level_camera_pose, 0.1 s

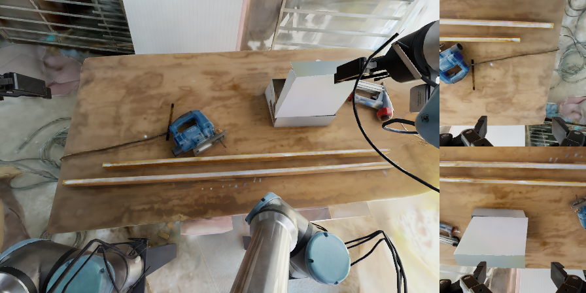R 318 328 321, -1 87 50, -100 4 -8, 88. L -388 345 265, -5 88 48, -100 -1 -8, 88. Camera 766, 4 91 41, 100 -4 0
R580582330499587550400504492088 L403586316495588548400499492088

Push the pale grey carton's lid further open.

R580582331498588548401505487088
